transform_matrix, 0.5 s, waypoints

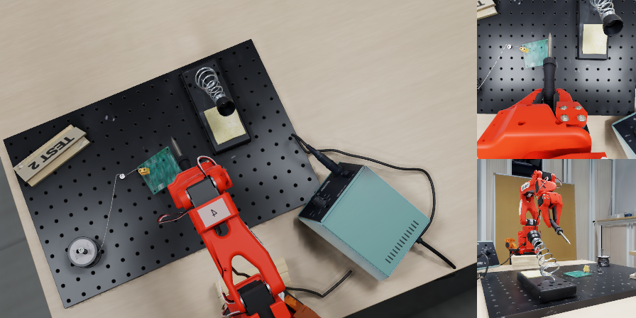R 203 14 137, 29 4 -96, 5 -100 -2, 13. Camera 9 29 1044, 22 -8 -97, -36 -93 0
matrix: 0.957 0.053 0.286 0.203 0.045 -0.998 0.036 0.014 0.287 -0.022 -0.958 0.137; gripper: 0.013

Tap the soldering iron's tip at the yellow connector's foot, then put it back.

matrix: 0.962 0.005 0.274 0.170 -0.028 -0.993 0.118 0.064 0.273 -0.121 -0.954 0.090; gripper: 0.000
